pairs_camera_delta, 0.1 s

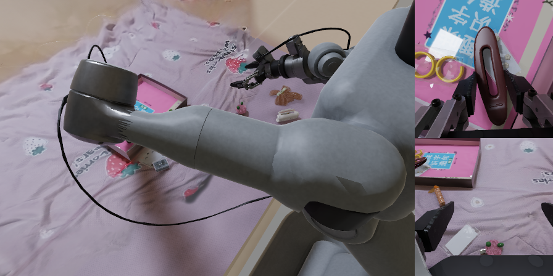R 101 -204 1039, -71 1 71, 51 -68 52, 100. L -260 -27 1073, 5 31 95, 99 10 -8, 33. Camera 858, 0 -61 -79

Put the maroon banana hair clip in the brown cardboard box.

L: position x=+0 y=+0 z=+0 rotation rx=+0.0 ry=-0.1 rz=+0.1 grip=-13
